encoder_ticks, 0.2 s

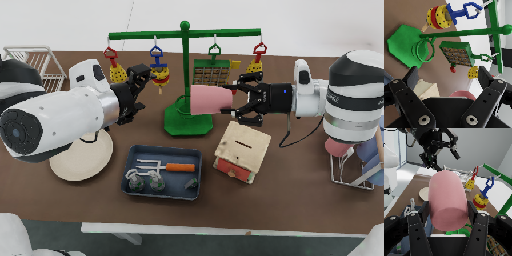R joints 58 -34 -32 -147 81 138 -129, 393 -70 338, 12 97 -21, 97 -7 23, 64. L joints -61 -45 20 -151 56 155 -131, 410 128 346, 72 -37 -59, 45 -40 80, 87. Camera -14 -2 856, 52 2 -85, 3 -100 0
2703,1661,1689,376,2974,3613,585,64,1357,1537,2271,325,2688,3812,553,87

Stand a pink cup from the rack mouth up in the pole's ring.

2727,1675,1681,389,3031,3615,543,24,1274,1482,2342,308,2581,3842,569,87
